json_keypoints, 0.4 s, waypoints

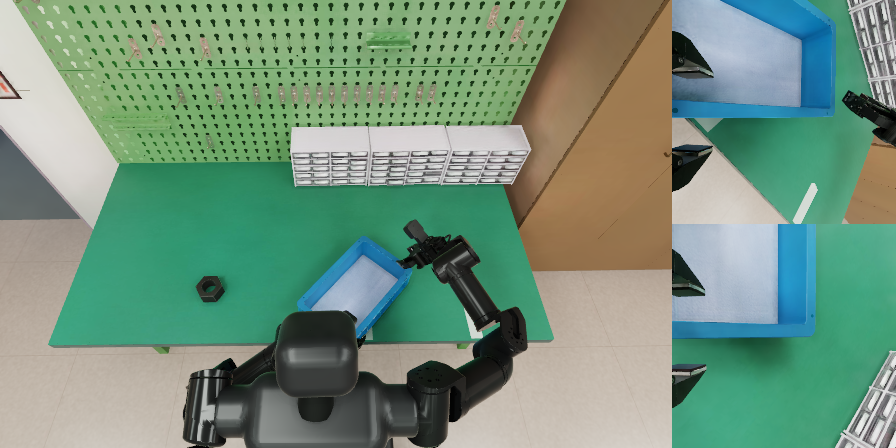R 567 -288 154, 38 44 -82, 75 -66 0, 61. L 294 -98 153, 58 -51 -64, -66 -75 1, 61. Camera -161 -39 1403, 57 0 -82, -1 -100 0
{"right": {"points": [521.4, -340.7, 251.5, 536.5, -261.7, 153.7, 597.6, -315.1, 153.6]}, "left": {"points": [225.1, -37.6, 229.9, 267.6, -129.1, 153.3, 321.0, -67.8, 152.8]}}

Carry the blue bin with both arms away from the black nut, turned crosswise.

{"right": {"points": [535.6, -320.8, 189.5, 550.2, -242.5, 90.9, 611.8, -296.5, 91.1]}, "left": {"points": [244.2, -54.6, 171.9, 285.9, -145.8, 94.4, 340.3, -84.3, 94.7]}}
